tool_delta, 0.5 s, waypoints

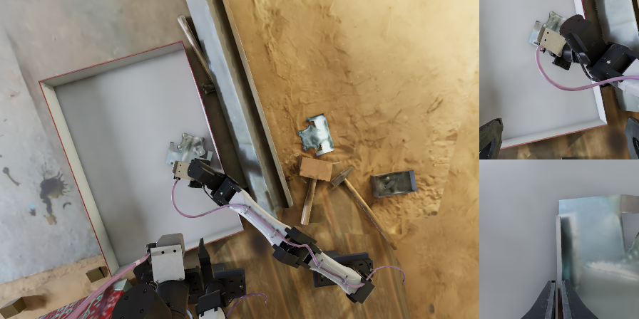R -132 867 -77, -66 73 17, 24 0 97, 4. L -92 491 -215, -2 90 44, 99 -3 11, 90. Camera 904, 8 100 -5, 100 -8 0

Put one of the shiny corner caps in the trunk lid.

R493493510505501500496 L500500500
